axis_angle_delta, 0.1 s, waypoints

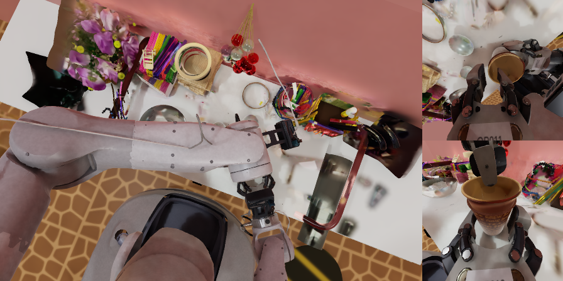R 376 -53 46, 80 60 -2, 60 -80 0, 70. L 396 -33 104, 11 -13 -98, -76 -65 0, 24. Camera 313 41 855, 10 4 -99, 39 -92 0

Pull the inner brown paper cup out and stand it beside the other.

right position: 0.0 0.0 0.0; rotation: -0.07 -0.36 0.93 0.4; gripper: 7.0
left position: 0.2 0.0 0.0; rotation: 0.39 -0.91 -0.16 0.8; gripper: 2.5
